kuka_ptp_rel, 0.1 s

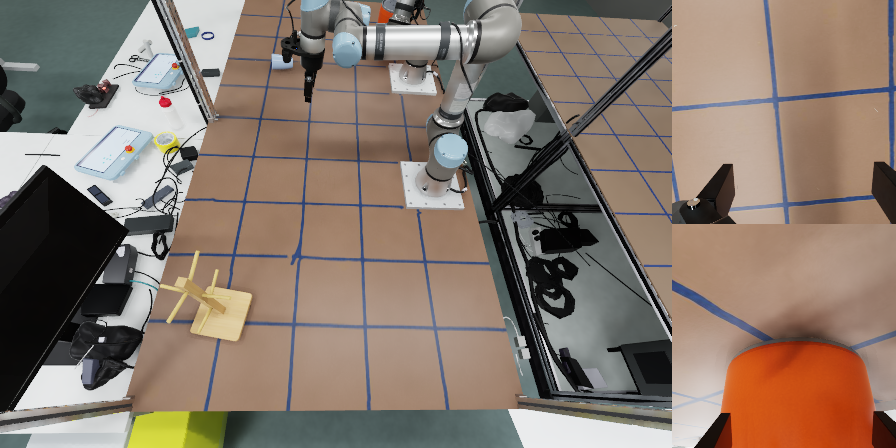R joints -22 -62 97 -77 -76 11, 28 -811 89, 48 57 -67, -77 64 -1, 88. L joints -93 -93 -91 -80 90 0, 532 211 317, 9 -1 -100, -7 -100 0, 89. Camera 464 1126 1010, -4 -48 -88, -100 -1 5

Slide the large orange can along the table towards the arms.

; hold
